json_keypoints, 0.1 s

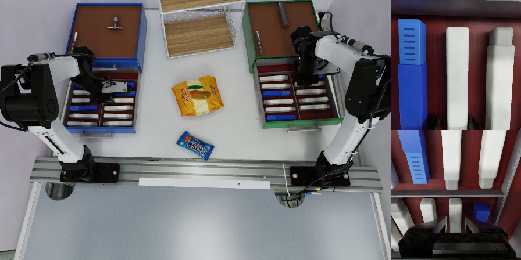R 353 -380 69, 3 -30 -95, 100 7 1, 28. L 292 364 29, 2 -30 -95, -100 -3 -2, 27. Camera -162 28 898, 35 1 -94, 1 -100 0
{"right": {"points": [348.7, -344.0, 183.8, 328.8, -382.1, 69.2, 376.4, -378.7, 69.8]}, "left": {"points": [289.1, 400.9, 143.0, 268.3, 363.7, 28.3, 315.7, 365.2, 29.0]}}

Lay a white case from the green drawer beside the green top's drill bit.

{"right": {"points": [348.7, -344.0, 183.8, 329.1, -382.1, 69.2, 376.1, -378.7, 69.8]}, "left": {"points": [289.1, 401.0, 143.1, 268.4, 364.0, 28.4, 315.6, 365.6, 29.1]}}
